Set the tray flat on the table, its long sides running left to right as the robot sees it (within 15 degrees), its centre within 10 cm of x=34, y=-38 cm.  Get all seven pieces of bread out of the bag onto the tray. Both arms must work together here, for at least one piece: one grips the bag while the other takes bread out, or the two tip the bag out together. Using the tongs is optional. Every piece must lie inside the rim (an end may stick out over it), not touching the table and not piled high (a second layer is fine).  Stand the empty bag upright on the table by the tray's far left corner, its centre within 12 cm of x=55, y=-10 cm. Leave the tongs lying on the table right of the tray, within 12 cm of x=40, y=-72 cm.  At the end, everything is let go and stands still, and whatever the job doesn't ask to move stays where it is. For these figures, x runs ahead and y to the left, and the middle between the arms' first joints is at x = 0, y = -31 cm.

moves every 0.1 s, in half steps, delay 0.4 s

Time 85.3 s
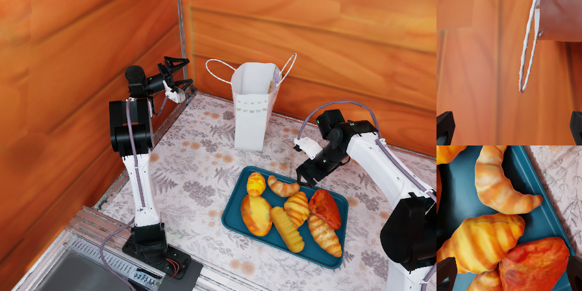C548 R573680379483597519578502563082 L479639461589487543508599514085

hold
R500506500
R500506500
R500506500
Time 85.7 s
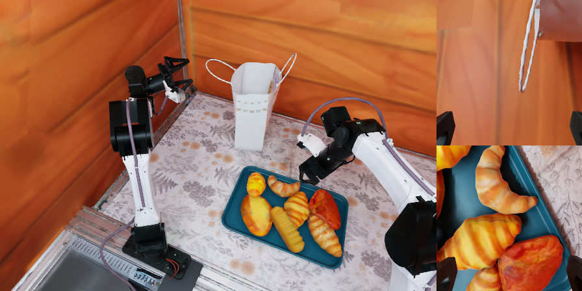C548 R574675379481596523579500562082 L479639461589487543508599514085

R500506500
R500506500
R500506500
R500506500
R501506502
R500504500
R501504502
R501504502
R500504500
R501504502
R501504502
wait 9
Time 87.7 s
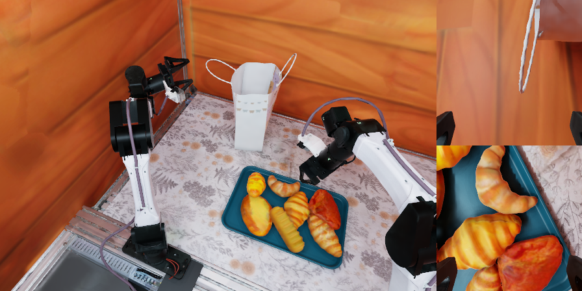C548 R574676379481596522578501562082 L479639461589487543508599514085

hold
hold
